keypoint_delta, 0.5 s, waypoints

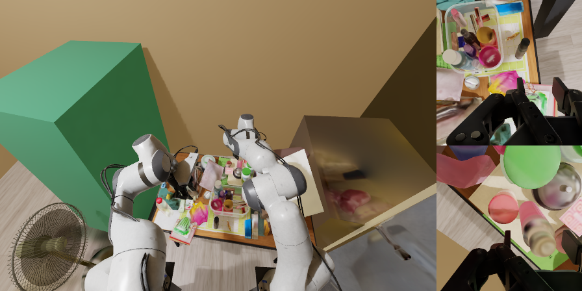R 171 985 775, 2 100 0, -79 1 -61, 62. L -104 771 392, 42 90 -11, -25 0 -97, 39. Camera 1123, 1 75 66, 100 -2 0

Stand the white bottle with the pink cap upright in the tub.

R501517497491502498499499503 L500500500499501496501501504
